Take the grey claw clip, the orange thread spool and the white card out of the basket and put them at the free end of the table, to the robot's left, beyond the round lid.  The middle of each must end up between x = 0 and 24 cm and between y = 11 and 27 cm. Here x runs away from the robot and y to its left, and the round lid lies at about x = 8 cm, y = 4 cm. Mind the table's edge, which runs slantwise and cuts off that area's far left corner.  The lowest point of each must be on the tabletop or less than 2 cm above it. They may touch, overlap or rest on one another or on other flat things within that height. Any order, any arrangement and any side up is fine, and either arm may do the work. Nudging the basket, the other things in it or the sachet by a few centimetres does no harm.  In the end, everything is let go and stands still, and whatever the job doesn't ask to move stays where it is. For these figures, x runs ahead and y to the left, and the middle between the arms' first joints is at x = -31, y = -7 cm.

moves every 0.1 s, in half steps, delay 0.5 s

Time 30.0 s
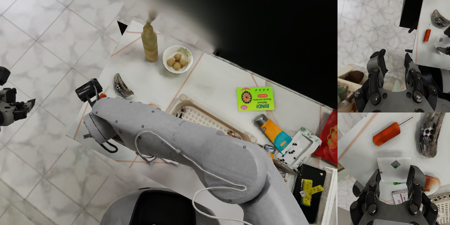C578 R456718293484596522582500558064e529619251 L401684299514582556597500476040e368580208

R500500500500502500509
hold
hold
hold
hold
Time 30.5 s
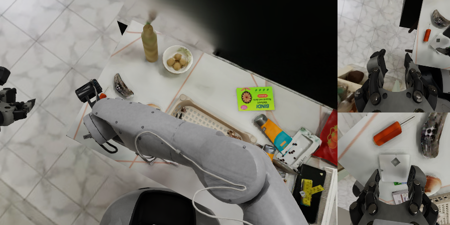C578 R456718293484596522582500558075e529619251 L401684299514582556597500476040e368580208

R500488500
R500476500
R502452502504498503500
R504436503507498505500
R506428499514496511500e563470524
R509428496518496514500e575478522
R511430486515496515500
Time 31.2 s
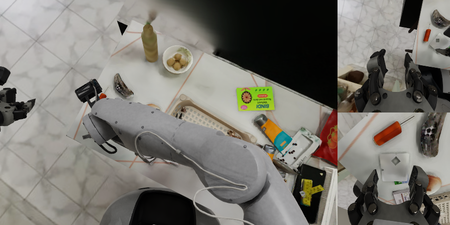C578 R456717293485596522582500557076e531619251 L401684299514582556597500476040e368580208

R515430486518496514500
R510458492511496508500
R505486497
R502498502
hold
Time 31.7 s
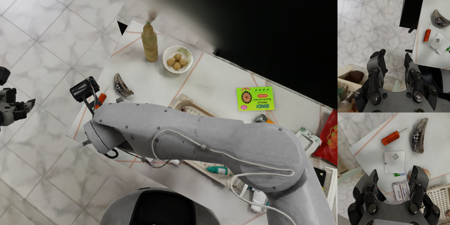C578 R456701292477592532581500559076e541612256 L401684299514582556597500476040e368580208

hold
hold
hold
hold
hold
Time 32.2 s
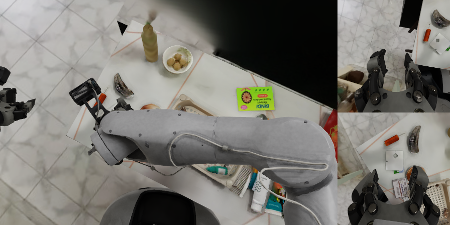C578 R458694290472588537580500560076e549609257 L401684299514582556597500476040e368580208

hold
hold
hold
hold
hold
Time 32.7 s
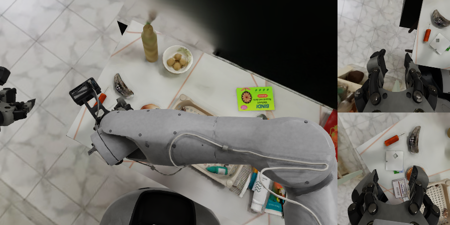C578 R458694291471588537580500560076e549609257 L401684299514582556597500476040e368580208

hold
hold
hold
hold
hold
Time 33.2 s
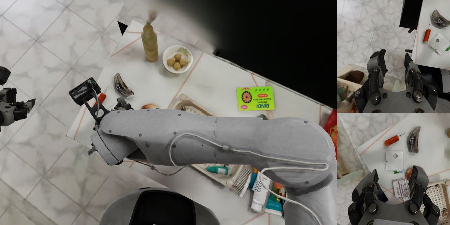C578 R458694291471588537580500561076e549609257 L401684299514582556597500476040e368580208

done
